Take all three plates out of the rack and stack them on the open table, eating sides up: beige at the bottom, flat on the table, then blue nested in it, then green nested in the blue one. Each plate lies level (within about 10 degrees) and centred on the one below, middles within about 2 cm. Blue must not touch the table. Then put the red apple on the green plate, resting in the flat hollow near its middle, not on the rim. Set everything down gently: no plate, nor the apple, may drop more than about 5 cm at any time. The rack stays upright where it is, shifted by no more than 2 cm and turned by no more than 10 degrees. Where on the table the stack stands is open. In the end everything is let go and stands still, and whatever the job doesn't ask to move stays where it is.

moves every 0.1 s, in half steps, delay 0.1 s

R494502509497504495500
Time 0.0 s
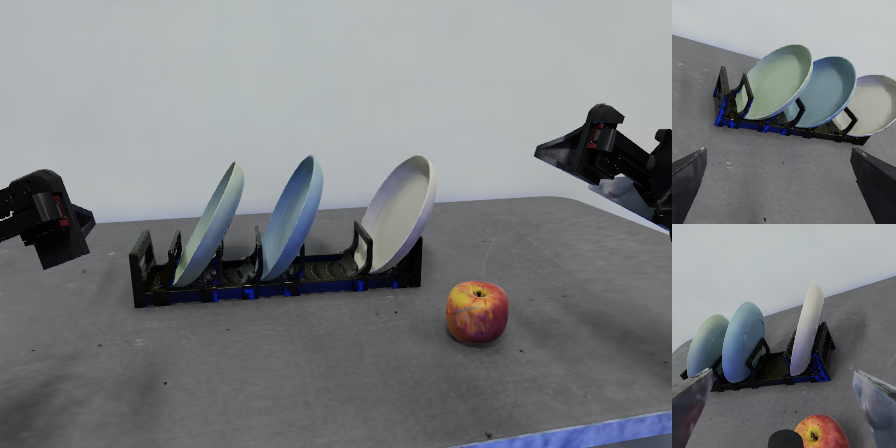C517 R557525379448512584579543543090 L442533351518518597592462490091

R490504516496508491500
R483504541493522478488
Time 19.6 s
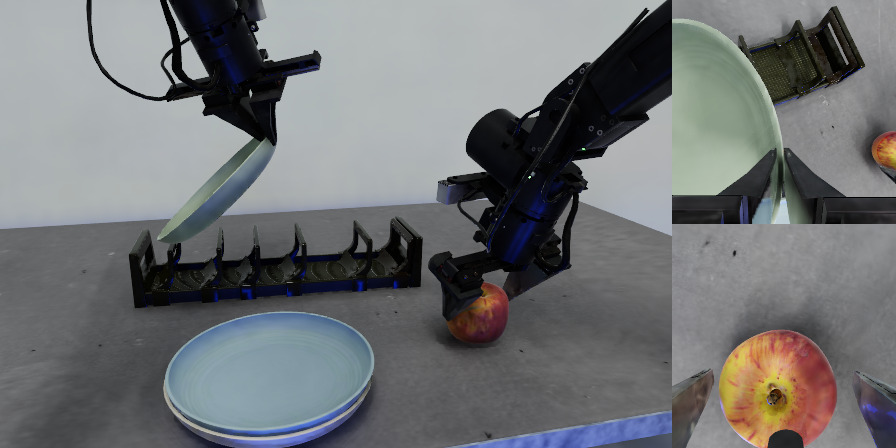C517 R542570393478591534585501552083 L483524402525585546596485476005

R498502500500498500477 L529558408497504549497
R498500500500498500485 L530560410498504545497
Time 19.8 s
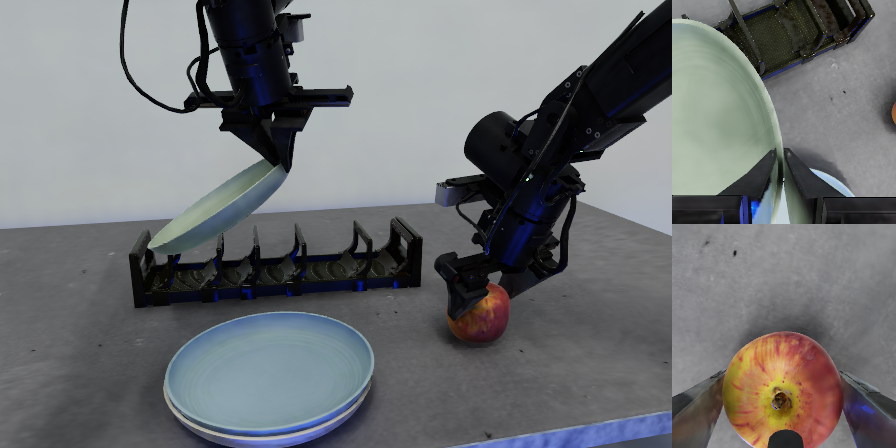C517 R542570393478591534585501553069 L488530392512589544596501472005

R498500500500498500486 L529562414499502541497
R498500500500498500486 L531564417500500539497
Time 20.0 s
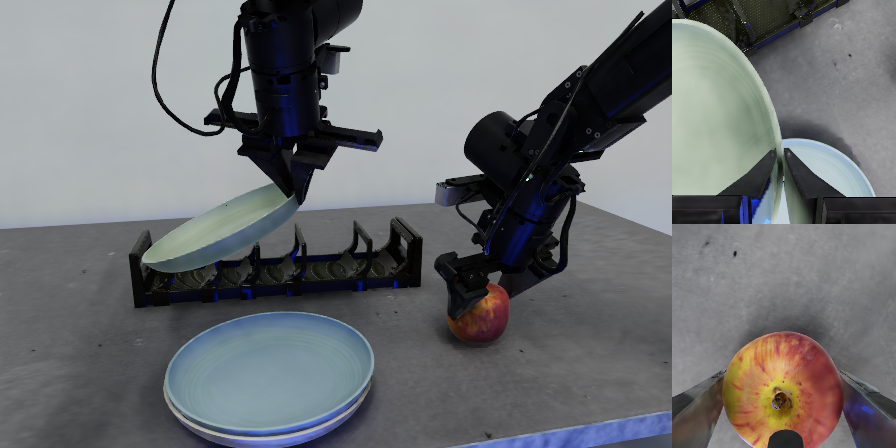C517 R542570393478591534585501553068 L492537383501591542594514469005

R498490500 L528568420500500535497
R498480500 L528574422499500533497
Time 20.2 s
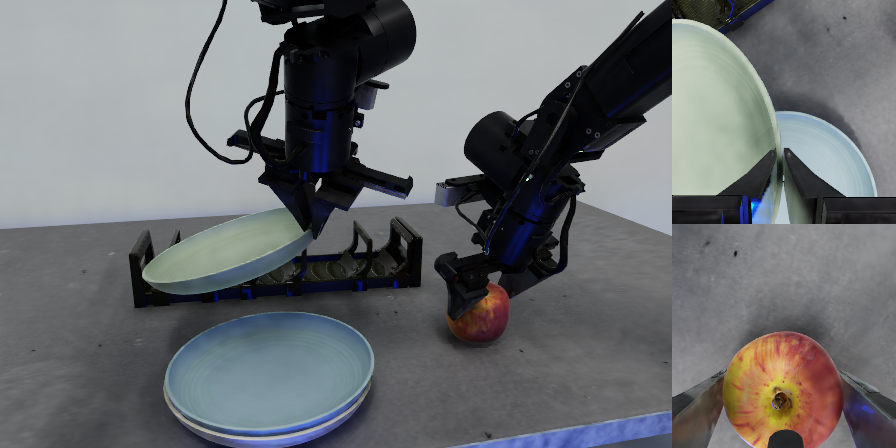C517 R542570393478591534585501553068 L496543375491590542591525466005

R496456499 L526572428499498531497
R497436497 L525566432502498529497
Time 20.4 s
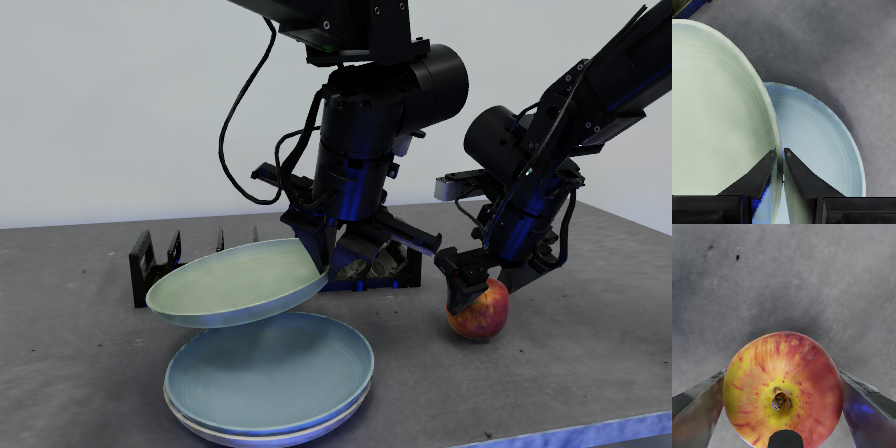C517 R541568393478591534585500553068 L500551367483590541587533464005

R492436492 L517552444503498525497
R487448485 L510540455501498521497
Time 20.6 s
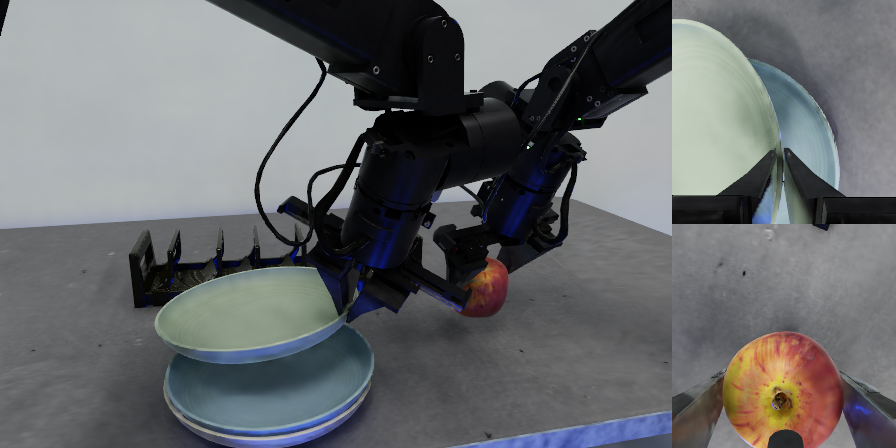C517 R540561394477591535584500554068 L504558360476588540584539463005

R489468483 L500522473503496515497
R494478488 L495512485503496513497
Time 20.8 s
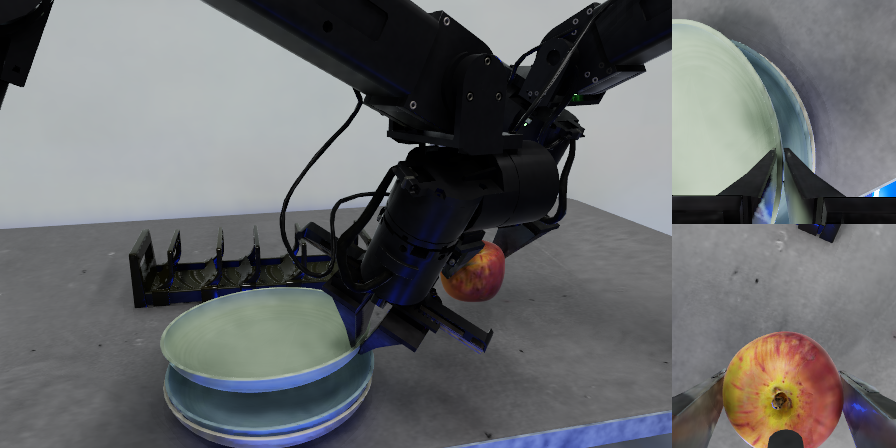C517 R539556393477591535584501555068 L506562356472587540582543462005

R501490496 L493500496504498509497
R502496498 L490494500503498507497
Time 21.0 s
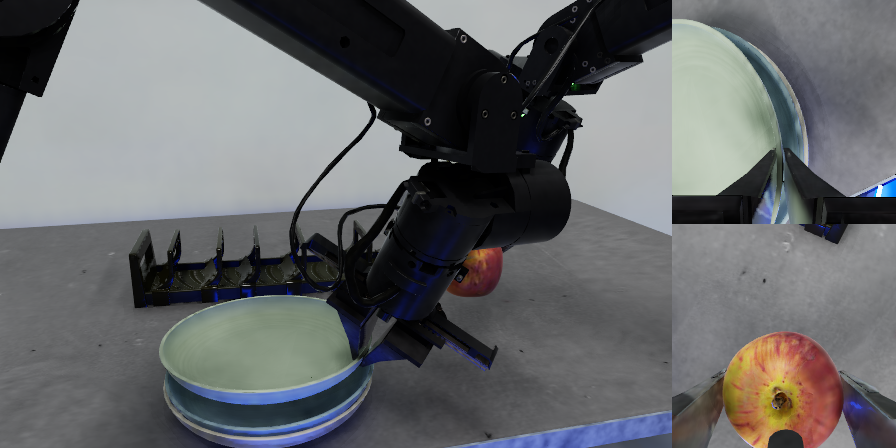C517 R538555392477591534584501555068 L506564355470587540581545463005

L489492502503498505497
L487492501503498505497
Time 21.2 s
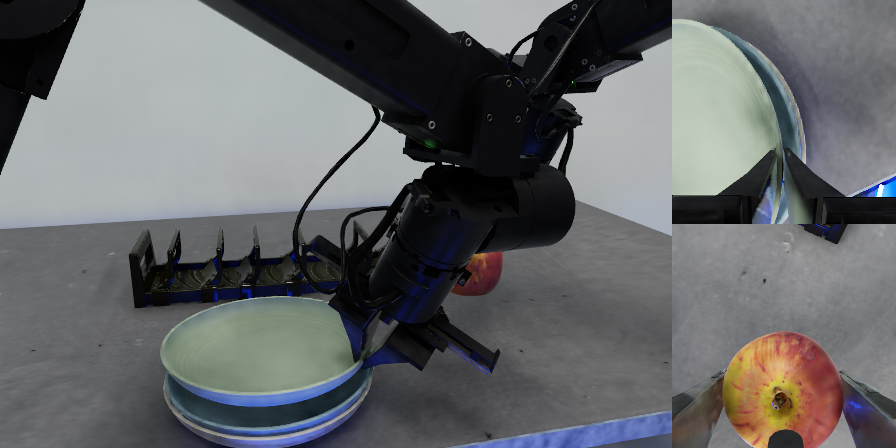C517 R538555391477591534584501555068 L506564355470587540581545463005

L489492502503498505497
L489492502503498505497
L491494502
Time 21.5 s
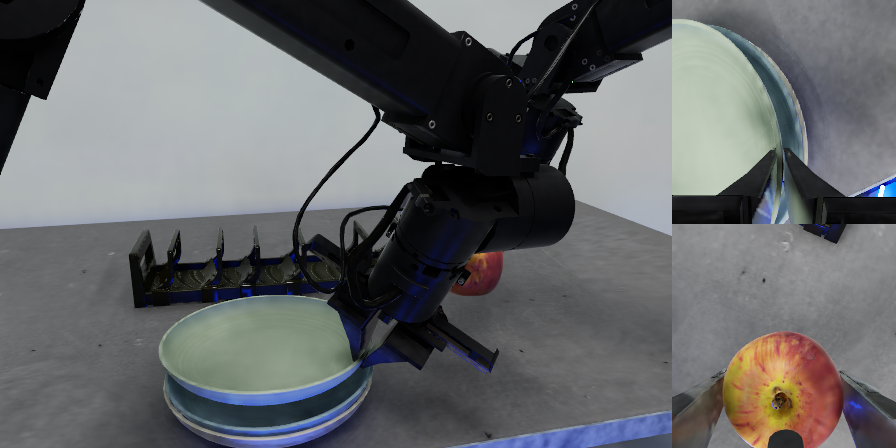C517 R538555391478591534584500554068 L506564355469586540581546464005

L496496501
L498496502
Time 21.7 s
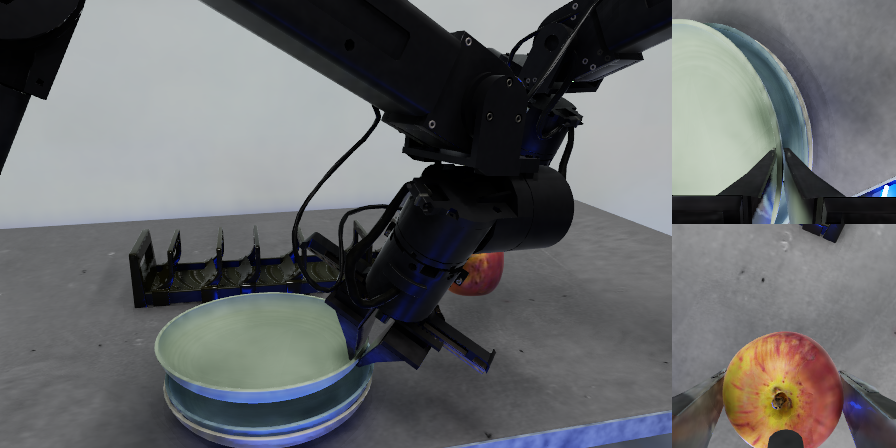C517 R538555391478591534584500554068 L505563355468586540581547464005

hold
hold
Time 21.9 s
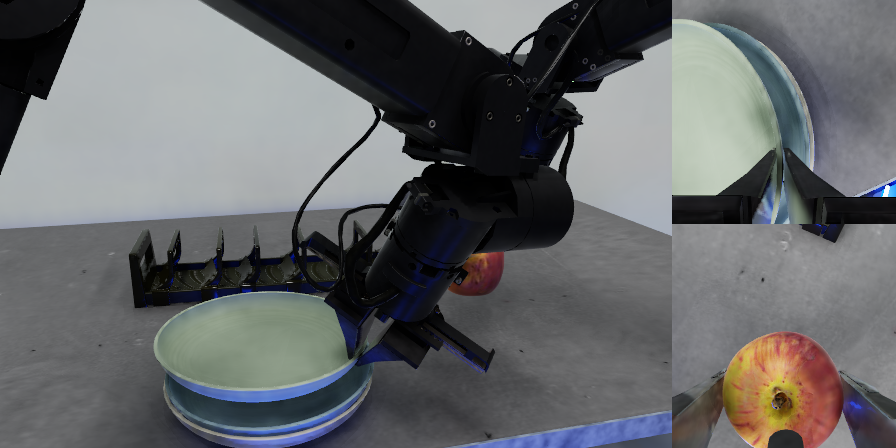C517 R538555391478591534584500554068 L505563355468585541580548464005

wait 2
L500504500501500496497
L502510498501500494497
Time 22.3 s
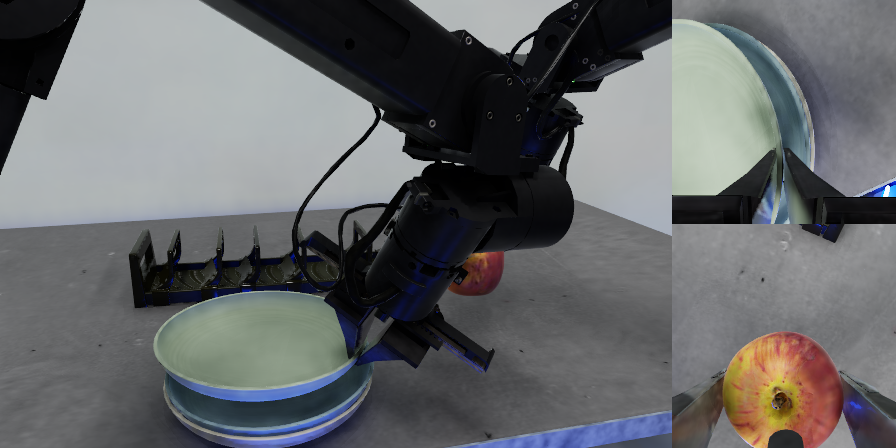C517 R538555391478591534584500554068 L505563355468585541581547464005

L504514499501500494497
L504514499501500494497
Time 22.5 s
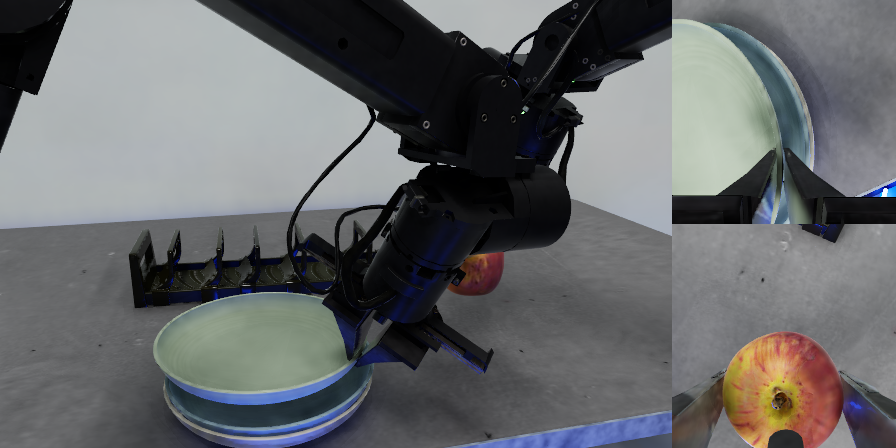C517 R538555391478591534584500554068 L505564355469586541581547465005

L502506498501500496523
L502498500501500496523
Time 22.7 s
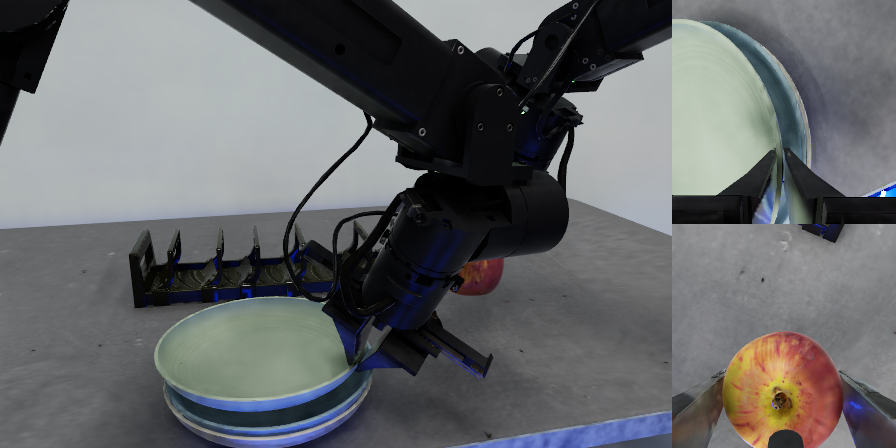C517 R538555391478591534584500554068 L505565355470586542582546465007

L502500500498500498515
hold
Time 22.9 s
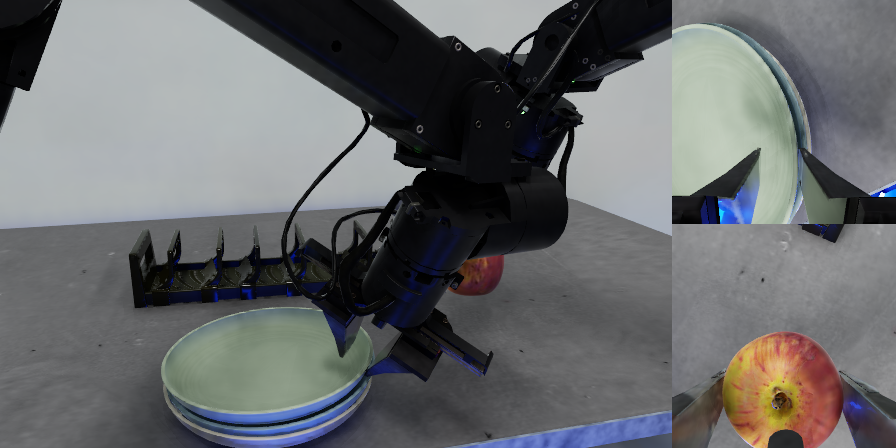C517 R538555391478591534584500554068 L505564355471586542582545465025

L507494495
L512486492
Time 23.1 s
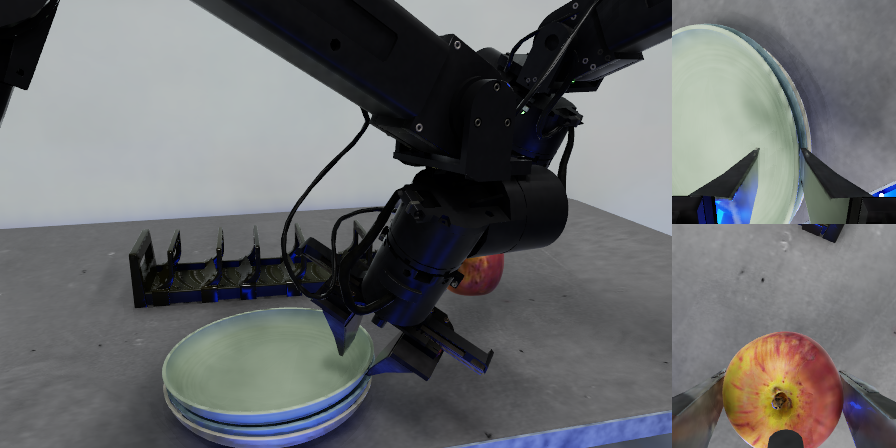C517 R538555391478591534584500554068 L505564355471586543582545465025

L515476489
L514470483
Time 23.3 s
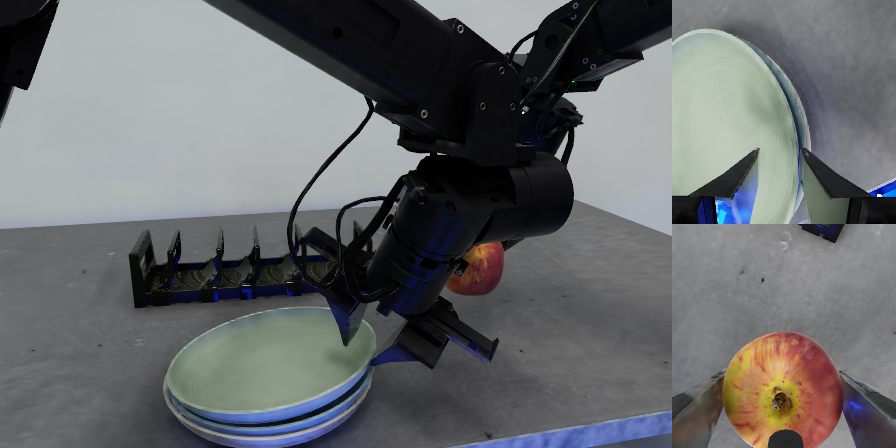C517 R538555391478591534584500554068 L506561355471586543583545466025

R491498496 L497474479500500498500
R482498490 L479480477501500496500
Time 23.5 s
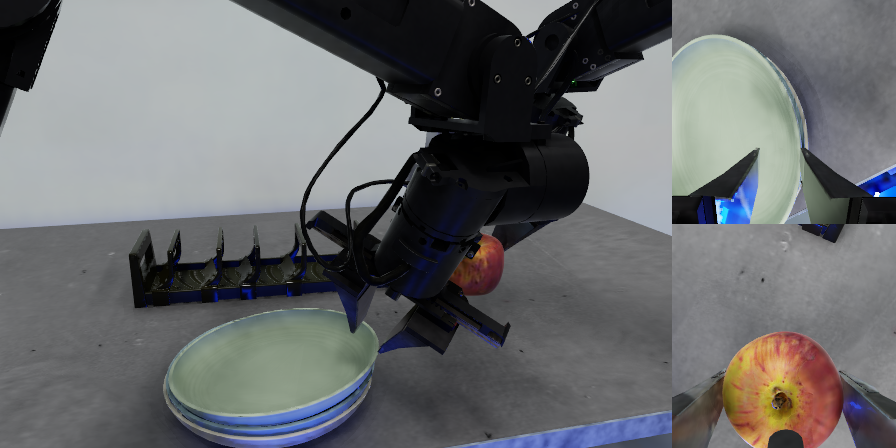C517 R538554391478591534584500554068 L507557354471585543582545466025

R456498476 L451478471504498491500
R440498466 L436476467509498488500
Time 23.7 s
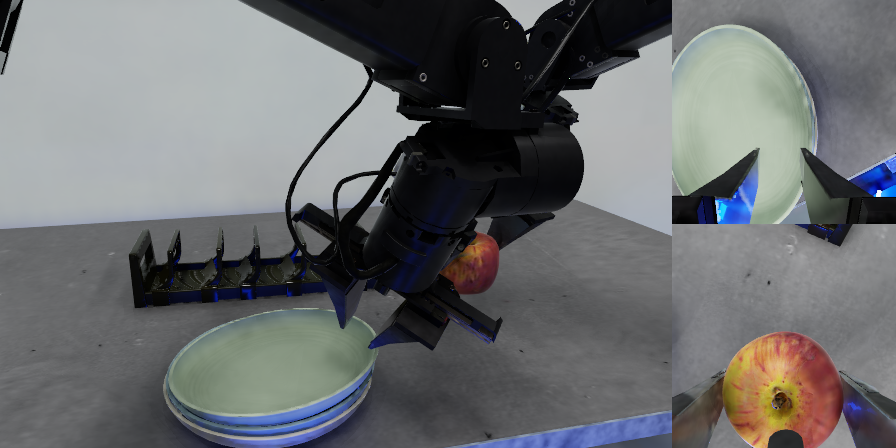C517 R535554390478591535584500554068 L504555352472585544583545466025

R420498455 L420472462512496484500
R409496451 L415472460512496482500
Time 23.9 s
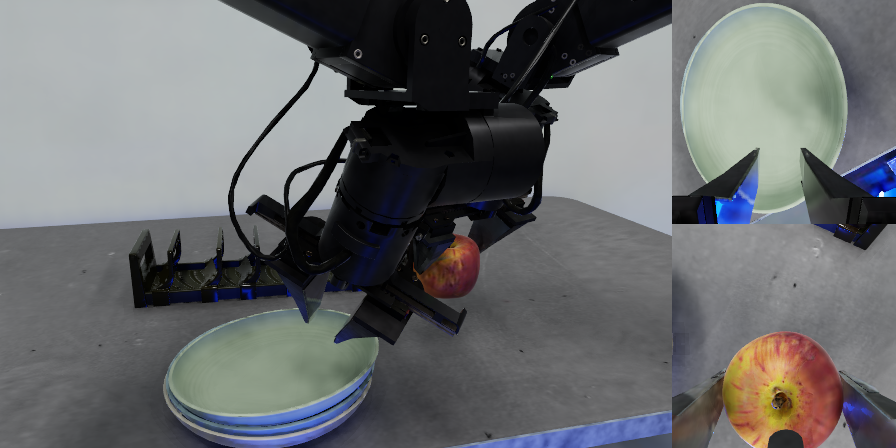C517 R528553386477591534583500555068 L496552348475585547585543469025

R403496448 L411470460513498480500
R405498448 L411470460513498480500
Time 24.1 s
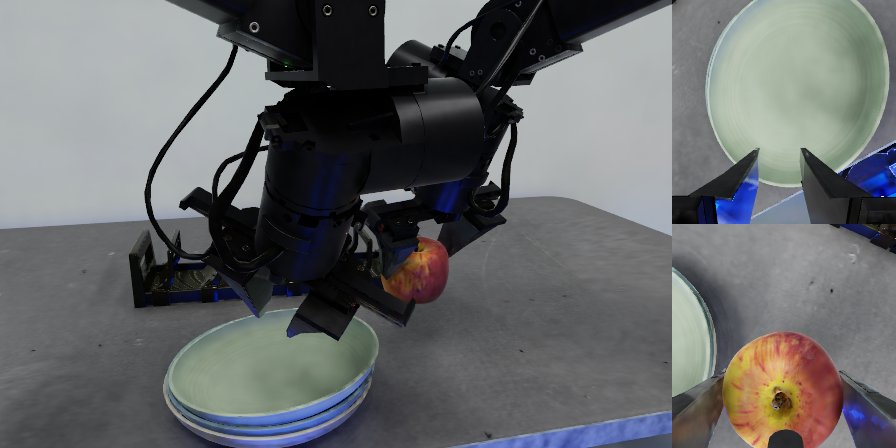C517 R518553381477591534583500556068 L486548344479584551587540472025

R407500448 L411468460512498482500
R409500449 L409468459512496484500
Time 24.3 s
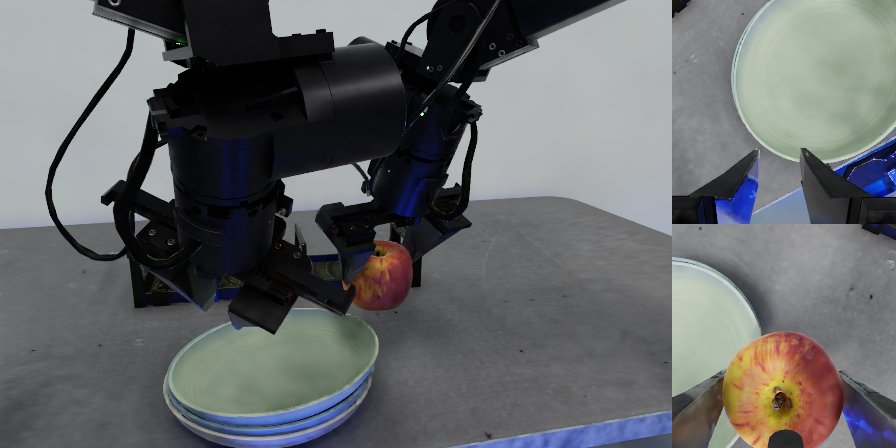C517 R508552376477591534583500556068 L477545340484582555590535474025

R416502455 L413472460511496486500
R423506460 L418476461509498486500
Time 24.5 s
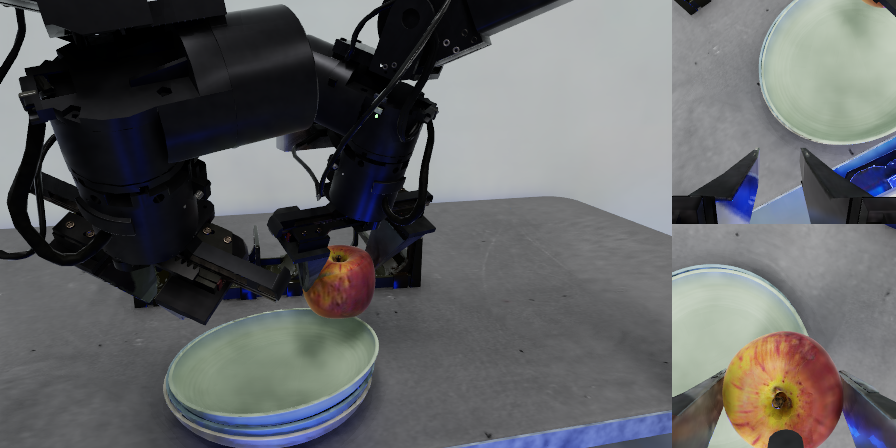C517 R499551371477591534583500555068 L468541337487580559592531477025

R441522470 L433482469507500489500
R458534478 L446486474504500491500
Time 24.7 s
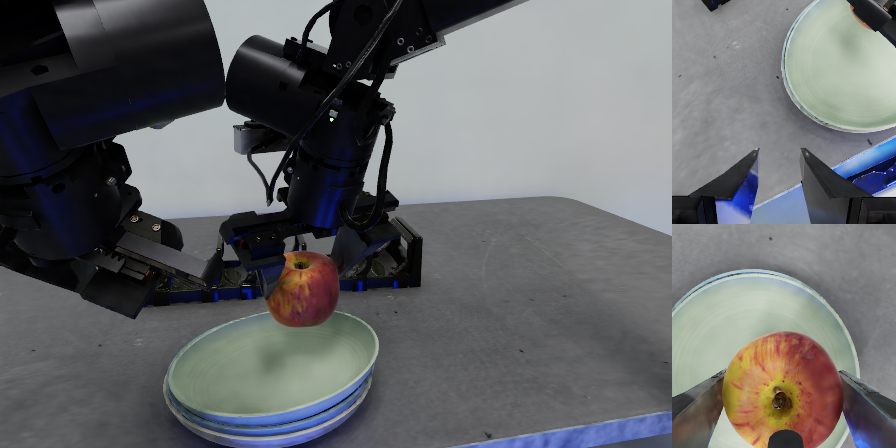C517 R491552367477591534583501555068 L460538333491578562594528479025

R474546488 L467494482
R481552494 L480496489501500496500
